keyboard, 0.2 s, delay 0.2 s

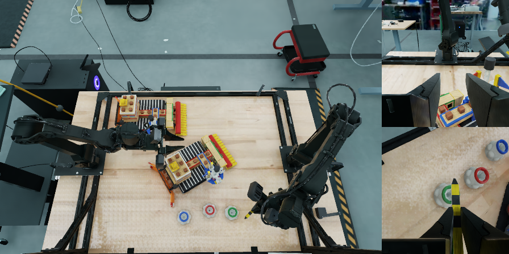R 233 857 84, -52 84 -17, -75 -36 56, 7. L -32 765 303, 99 15 3, 3 0 -100, 25. Camera 1016, 0 90 43, 100 0 0

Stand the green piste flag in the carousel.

R> a12 r21 w36 i13 q6 l1 x7
